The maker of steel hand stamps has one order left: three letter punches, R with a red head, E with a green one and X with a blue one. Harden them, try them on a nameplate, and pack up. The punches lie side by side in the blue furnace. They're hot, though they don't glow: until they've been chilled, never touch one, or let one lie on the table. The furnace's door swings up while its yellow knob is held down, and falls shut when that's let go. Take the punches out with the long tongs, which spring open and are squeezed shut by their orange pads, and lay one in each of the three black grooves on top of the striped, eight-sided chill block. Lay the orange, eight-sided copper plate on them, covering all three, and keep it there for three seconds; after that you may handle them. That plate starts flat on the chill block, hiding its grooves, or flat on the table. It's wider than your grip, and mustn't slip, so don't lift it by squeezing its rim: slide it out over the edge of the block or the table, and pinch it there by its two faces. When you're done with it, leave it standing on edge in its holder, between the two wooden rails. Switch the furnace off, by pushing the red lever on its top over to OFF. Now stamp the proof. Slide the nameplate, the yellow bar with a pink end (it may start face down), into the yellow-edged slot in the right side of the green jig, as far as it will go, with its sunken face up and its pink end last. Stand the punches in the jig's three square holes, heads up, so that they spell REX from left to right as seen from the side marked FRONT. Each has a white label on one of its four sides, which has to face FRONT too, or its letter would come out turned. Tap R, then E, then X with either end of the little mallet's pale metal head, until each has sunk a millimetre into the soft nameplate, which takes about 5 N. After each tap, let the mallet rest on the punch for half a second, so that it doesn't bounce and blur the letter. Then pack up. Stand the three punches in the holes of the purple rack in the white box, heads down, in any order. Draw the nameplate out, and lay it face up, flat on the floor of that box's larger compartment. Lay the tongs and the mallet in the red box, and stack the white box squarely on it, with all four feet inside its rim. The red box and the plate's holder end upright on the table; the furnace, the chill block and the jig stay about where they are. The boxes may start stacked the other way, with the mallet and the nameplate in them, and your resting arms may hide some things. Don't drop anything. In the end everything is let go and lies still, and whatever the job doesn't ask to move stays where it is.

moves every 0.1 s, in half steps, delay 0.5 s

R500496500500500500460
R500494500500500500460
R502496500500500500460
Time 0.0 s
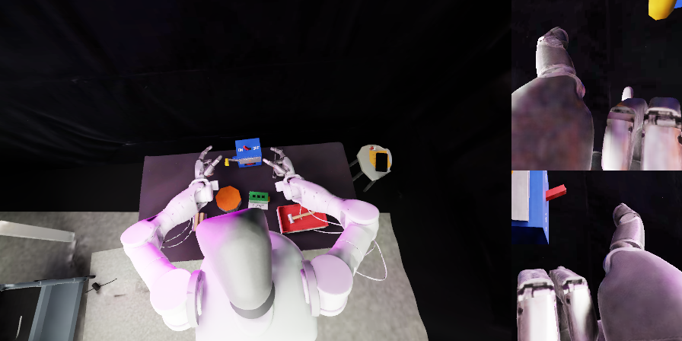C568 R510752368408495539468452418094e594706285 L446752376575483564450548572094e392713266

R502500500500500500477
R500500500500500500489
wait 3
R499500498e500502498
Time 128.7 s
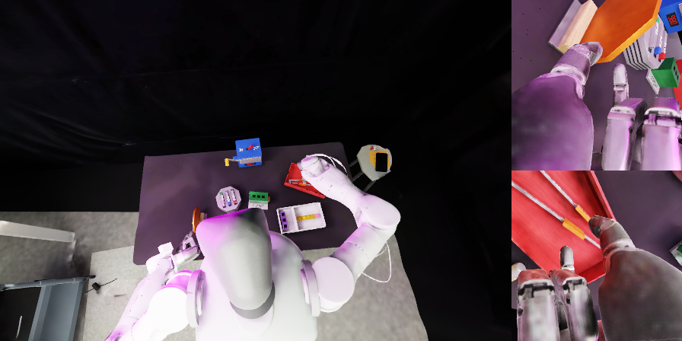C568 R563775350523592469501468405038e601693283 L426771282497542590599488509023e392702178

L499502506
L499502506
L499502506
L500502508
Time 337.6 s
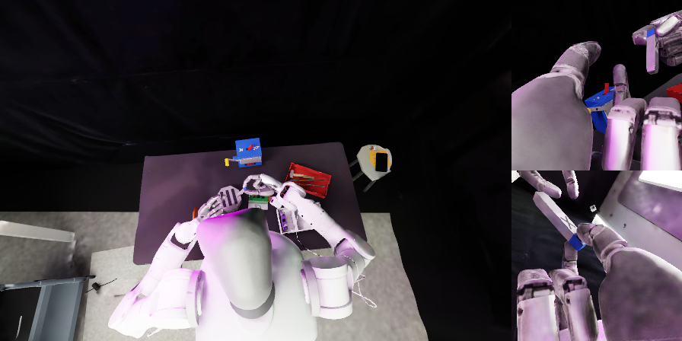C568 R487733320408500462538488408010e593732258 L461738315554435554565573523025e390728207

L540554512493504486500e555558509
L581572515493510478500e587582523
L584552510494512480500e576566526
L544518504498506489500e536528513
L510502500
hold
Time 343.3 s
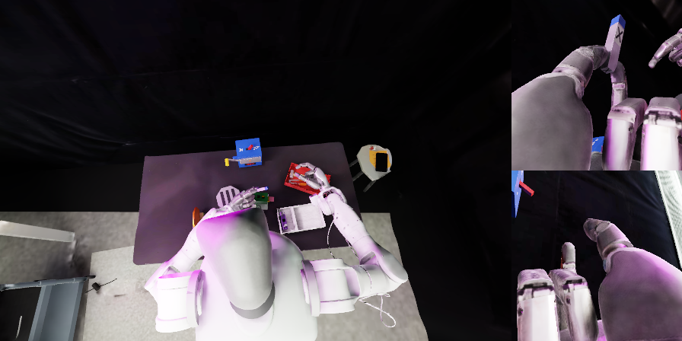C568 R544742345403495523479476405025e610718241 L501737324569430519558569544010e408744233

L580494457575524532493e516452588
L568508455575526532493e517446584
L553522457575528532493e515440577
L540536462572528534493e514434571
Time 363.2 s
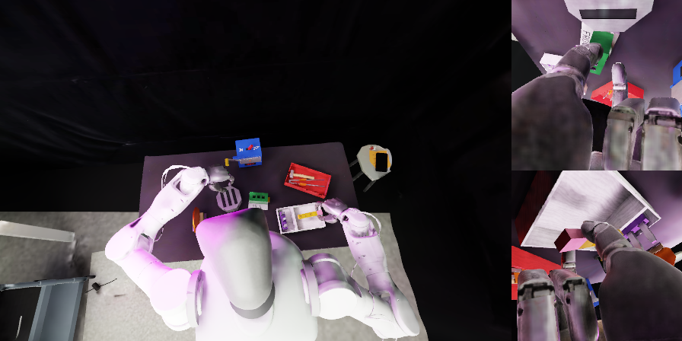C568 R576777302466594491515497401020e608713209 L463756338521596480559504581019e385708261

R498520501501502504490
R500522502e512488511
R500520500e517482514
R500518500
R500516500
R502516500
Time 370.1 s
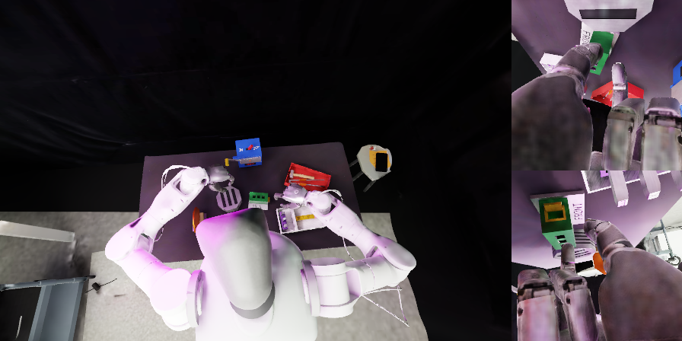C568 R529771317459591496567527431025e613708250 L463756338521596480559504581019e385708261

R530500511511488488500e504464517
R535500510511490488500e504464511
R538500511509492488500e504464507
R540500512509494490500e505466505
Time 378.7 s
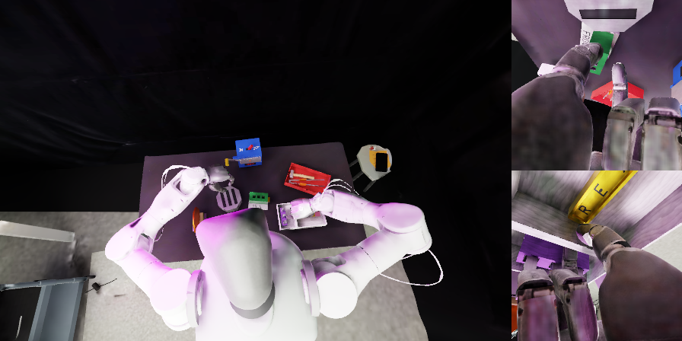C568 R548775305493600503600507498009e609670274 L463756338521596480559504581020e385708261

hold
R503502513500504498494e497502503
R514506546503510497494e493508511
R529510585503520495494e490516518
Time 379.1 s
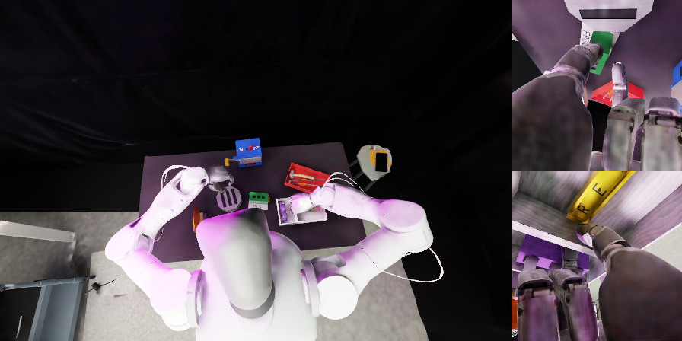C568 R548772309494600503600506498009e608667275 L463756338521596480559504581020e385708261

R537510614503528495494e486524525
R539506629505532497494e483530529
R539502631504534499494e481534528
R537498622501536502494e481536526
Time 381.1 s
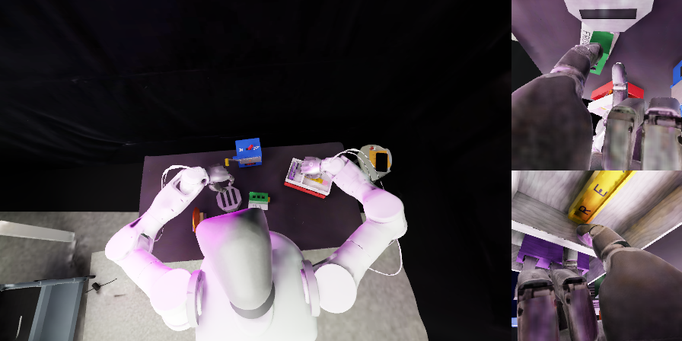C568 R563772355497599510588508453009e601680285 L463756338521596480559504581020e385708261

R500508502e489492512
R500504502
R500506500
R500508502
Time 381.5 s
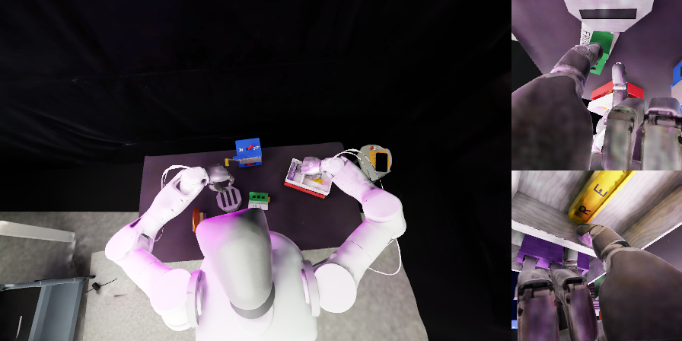C568 R563774355497599510588508454009e601680285 L463756338521596480559504581020e385708261

R501508502
R500504500
R500504500e489492510
R500506502e487492511
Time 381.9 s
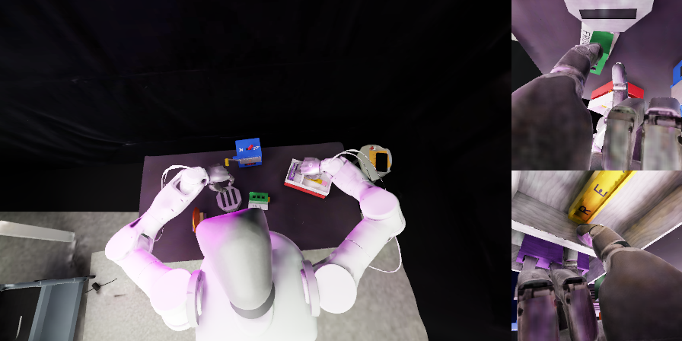C568 R563775355496599510588508454009e599680286 L463756338521596480559504581020e385708261

R499506504
R500504500
R500504500
R501506502
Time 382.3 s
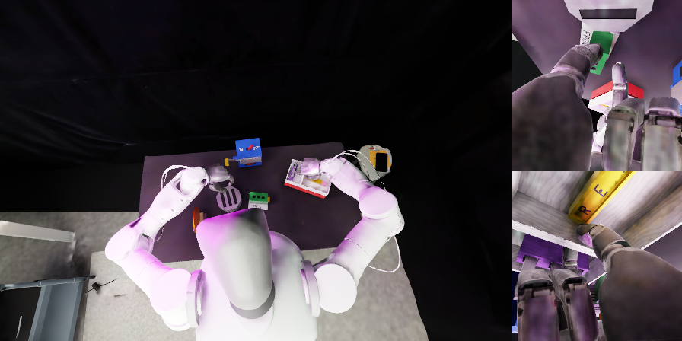C568 R563776355496599510588508454009e599680287 L463756338521596480559504581020e385708261

R501508502
R500504502
R500502502500500502517e490492508
R500502500500500502517e492492508
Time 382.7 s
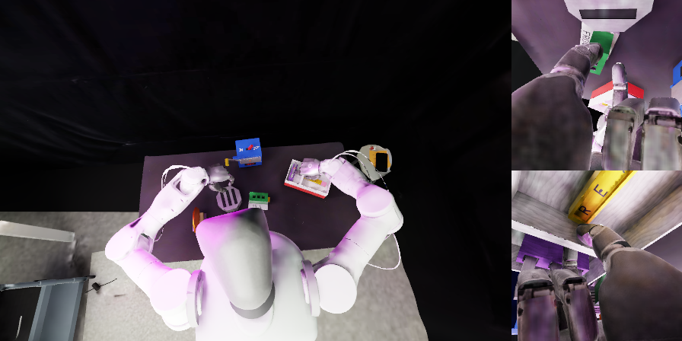C568 R563777355496599510588508454009e597679288 L463756338521596480559504581020e385708261

R500500500502500500511
hold
hold
hold
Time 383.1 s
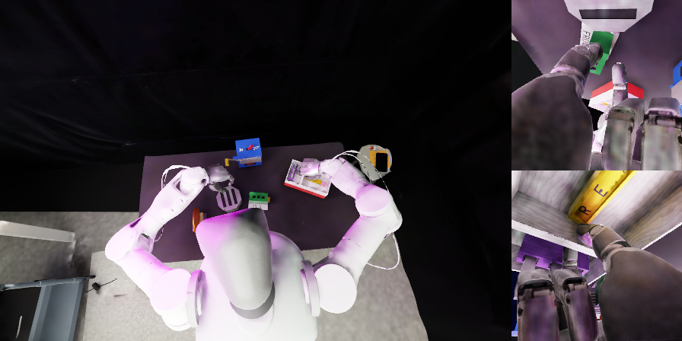C568 R563778356496599510588508453009e597680289 L463756338521596480559504581020e385708261

hold
hold
hold
hold
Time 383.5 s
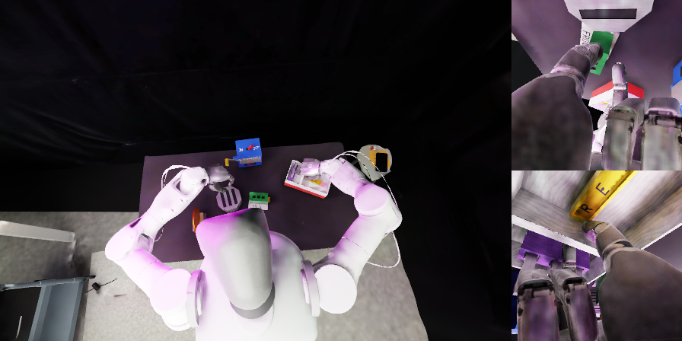C568 R563778356495599510588509453020e596679289 L463756338521596480559504581020e385708261

hold
R500464500
R499428498
R502422500
R502428500
R502430500
R502430500e509458481
R502460499e502472492
R500490500
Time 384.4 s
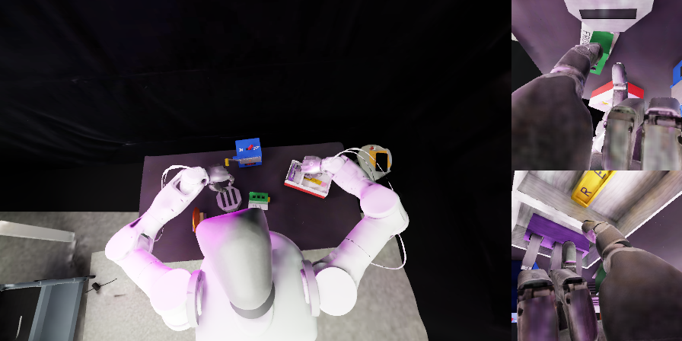C568 R563769355495599510588509453020e599674287 L463756338521596480559504581020e385708261

hold
hold
hold
hold
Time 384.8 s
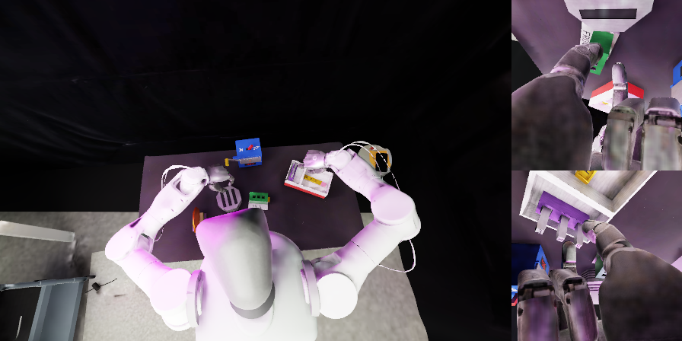C568 R563755356495599511588509453020e602666282 L463756338521596480559504581020e385708261

hold
hold
hold
hold
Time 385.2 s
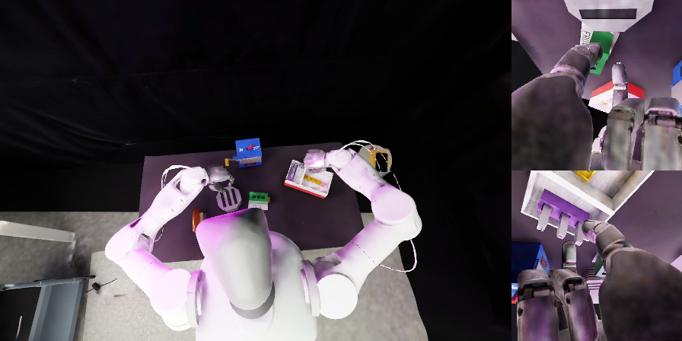C568 R563754356495599511588509453020e601665282 L463756338521596480559504581020e385708261

hold
hold
hold
hold
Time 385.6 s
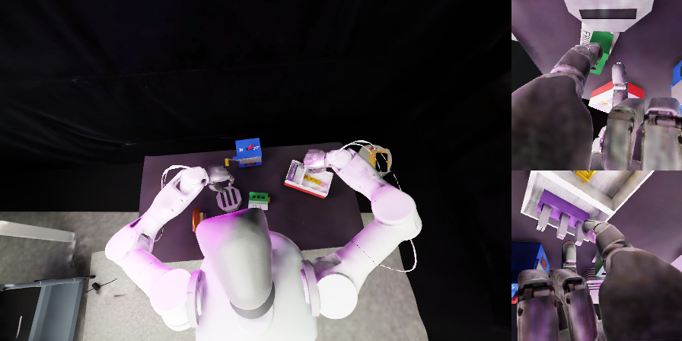C568 R563755356495599510588509453020e601665282 L463756338521596480559504581020e385708261

hold
hold
hold
hold
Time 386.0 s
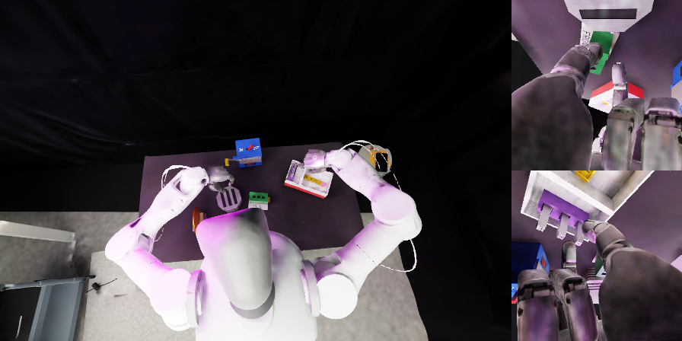C568 R563755356495599510588509453020e601665282 L463756338521596480559504581020e385708261

done
